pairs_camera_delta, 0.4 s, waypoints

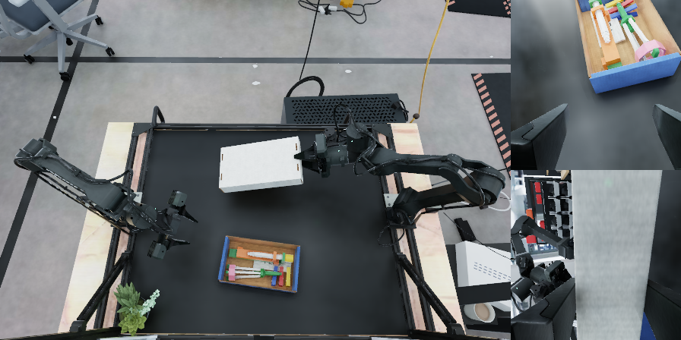R 135 -30 946, -96 10 24, 26 41 87, 42. L -191 179 887, 75 39 54, -31 92 -24, 60. Camera 1025, 0 -42 -91

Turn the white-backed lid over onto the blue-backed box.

R: grip=-42 | L: position x=+0 y=+21 z=-9 rotation rx=-4.4 ry=-0.4 rz=-4.4 grip=+1
